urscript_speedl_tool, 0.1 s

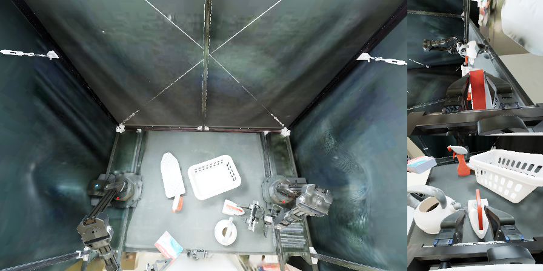R 208 1084 62, -90 33 29, 32 4 95, 39. L -141 1053 -161, 91 25 34, -21 97 -15, 31. Camera 1146, 2 90 44, 100 -2 0

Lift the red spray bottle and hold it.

speedl(in_tool([-0.004, -0.009, -0.006, 0.01, 0.03, -0.05]), a=5) # right
rq_move(96) # right
speedl(in_tool([-0.030, -0.261, 0.048, -0.31, -0.36, -0.71]), a=5) # left
rq_move(146) # left
